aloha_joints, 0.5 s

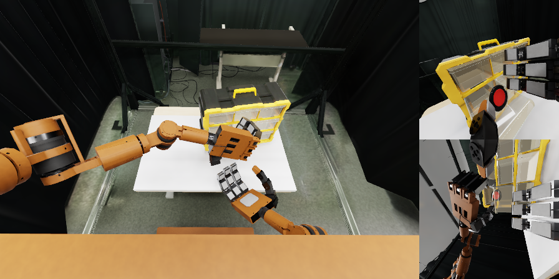R joints 82 -83 -105 -82 35 29 139, 436 -168 164, 59 19 79, -7 -96 28, 75, tips -133 -43 139, -178 -130 131, -155 -159 127, -129 -184 116. L joints -142 -95 -16 47 -118 -35 -25, 575 -88 228, 90 30 -32, 40 -86 32, 50, tips -133 55 132, -152 123 126, -119 142 124, -93 165 113. Torso joints 622. Camera 86 -1 857, 59 -2 -80, 0 -100 2
[-2.470, -1.657, -0.278, 0.818, -2.063, -0.609, -0.430, 0.41, -0.133, 0.055, 0.132, -0.152, 0.123, 0.126, -0.119, 0.142, 0.124, -0.093, 0.165, 0.113, 1.425, -1.447, -1.829, -1.436, 0.612, 0.513, 2.430, 0.66, -0.133, -0.043, 0.139, -0.178, -0.130, 0.131, -0.155, -0.159, 0.127, -0.129, -0.184, 0.116, 0.622]

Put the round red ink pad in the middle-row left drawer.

[-2.465, -1.660, -0.286, 0.811, -2.063, -0.611, -0.417, 0.52, -0.133, 0.056, 0.132, -0.158, 0.129, 0.129, -0.131, 0.154, 0.128, -0.105, 0.178, 0.116, 1.426, -1.442, -1.836, -1.429, 0.622, 0.505, 2.427, 0.65, -0.133, -0.043, 0.139, -0.178, -0.130, 0.131, -0.155, -0.159, 0.126, -0.129, -0.184, 0.116, 0.622]
